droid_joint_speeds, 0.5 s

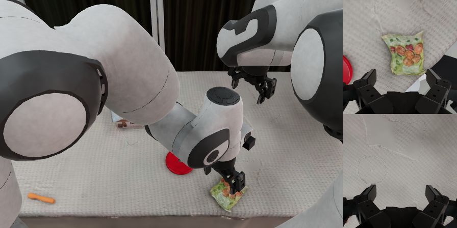R joints 5 5 -4 -132 0 137 -2, 519 -237 175, 0 0 -100, -67 -74 0, 85. L joints -33 14 -20 -141 -7 156 -47, 275 -151 69, -9 -10 -99, -70 -71 13, 85. Camera -112 -25 837, 63 2 -77, 3 -100 0

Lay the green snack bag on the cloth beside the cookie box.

[0.00, 0.01, 0.00, 0.01, -0.01, 0.00, 0.00, 0.00, -0.05, 0.04, 0.00, 0.04, -0.01, -0.01, -0.08, 0.00]
